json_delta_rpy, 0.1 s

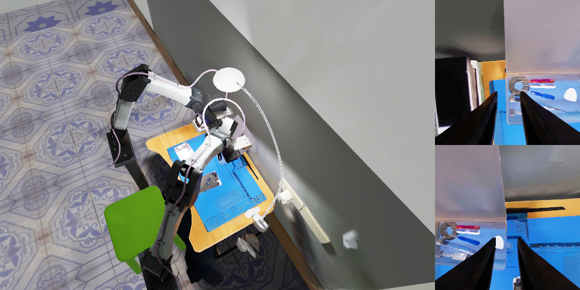R 453 10 68, 42 6 -91, 0 -100 -6, 32. L 453 181 65, 41 -5 -91, -1 -100 5, 33. Camera 144 -506 1074, 22 50 -84, 91 -41 0

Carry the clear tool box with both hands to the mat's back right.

{"right": {"position": {"x": 0.6, "y": -0.1, "z": -1.5}}, "left": {"position": {"x": -0.2, "y": 0.7, "z": -1.9}, "grip": 0.36}}
